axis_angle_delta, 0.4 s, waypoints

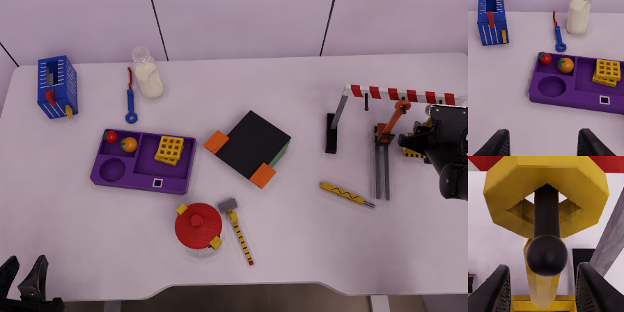R 420 -384 95, 80 -12 -58, -15 -99 0, 34. L 111 315 276, 88 1 -48, 1 -100 0, 35. Camera -6 7 850, 44 2 -90, -1 -100 -3

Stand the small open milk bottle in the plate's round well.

right position: -4.0 0.8 2.9; rotation: -0.36 -0.91 0.20 0.6; gripper: 3.6
left position: 0.0 0.0 0.0; rotation: -0.85 0.51 0.13 0.1; gripper: 3.6
